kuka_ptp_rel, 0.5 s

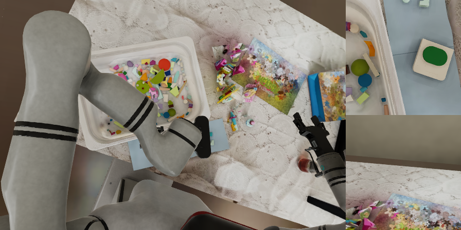R joints 9 112 -48 -115 -130 -88 150, 421 -329 217, 79 21 -58, 25 -97 -1, 64. L joints -74 -85 144 117 98 79 -217, 168 73 119, -9 -7 -99, -91 -40 11, 12. Camera 195 177 760, 12 -17 -98, 37 -91 20

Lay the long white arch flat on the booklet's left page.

L: PTP_REL {A1 7.04, A2 -15.97, A3 12.10, A4 -9.17, A5 18.05, A6 -4.44, A7 -5.11}
L: GRIP(7.6)
